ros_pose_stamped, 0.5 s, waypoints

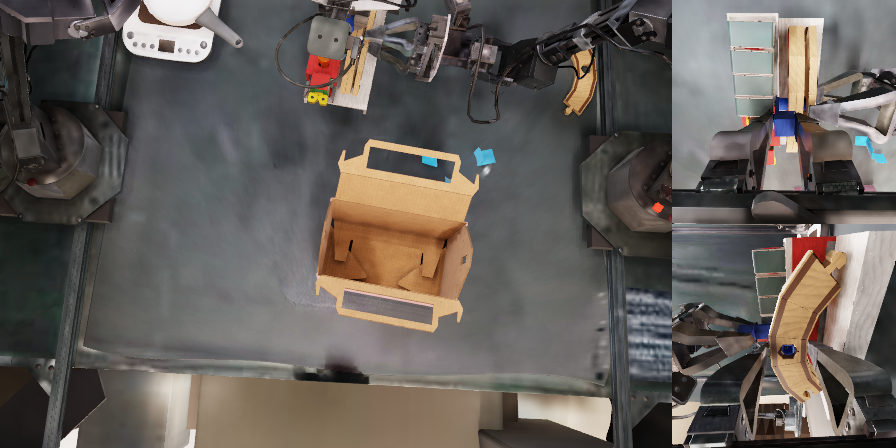R 197 -17 111, 15 99 0, 2 0 -100, 34. L 197 22 158, 1 -2 -100, -14 -99 2, 18. Camera -259 20 928, 20 0 -98, 6 -100 1
right_pose: {position: {x: 0.1974, y: -0.0173, z: 0.1114}, orientation: {x: -0.705, y: 0.046, z: -0.058, w: 0.705}}
right_gripper: {position: 0.0343}
left_pose: {position: {x: 0.1968, y: 0.0217, z: 0.1577}, orientation: {x: 0.997, y: -0.071, z: 0.005, w: 0.011}}
left_gripper: {position: 0.0175}

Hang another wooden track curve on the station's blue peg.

right_pose: {position: {x: 0.1993, y: -0.0041, z: 0.1106}, orientation: {x: -0.704, y: 0.047, z: -0.059, w: 0.706}}
right_gripper: {position: 0.0000}
left_pose: {position: {x: 0.1966, y: 0.0216, z: 0.1577}, orientation: {x: 0.997, y: -0.071, z: 0.005, w: 0.011}}
left_gripper: {position: 0.0000}
